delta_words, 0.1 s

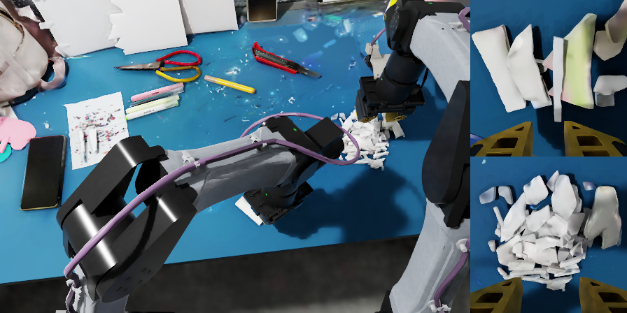R 259 640 396, 0 100 -1, 100 0 3, 36. L 50 683 222, -3 100 -1, 82 3 57, 18. Camera 719, -3 90 44, 100 3 0

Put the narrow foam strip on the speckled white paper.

R open 1 L right 5 down 12 away 4 tipaway 1 tipright 1 close 1
